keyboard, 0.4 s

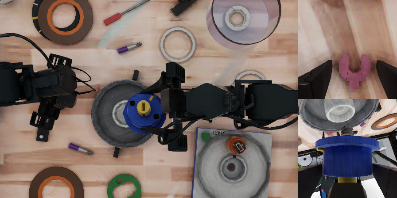R -5 692 -25, -87 48 -12, 1 -22 -98, 74. L -217 843 12, 25 97 -8, -29 0 -96, 53. Camera 856, 0 100 0, 100 0 0

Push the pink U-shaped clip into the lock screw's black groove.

R> x42 L> x53
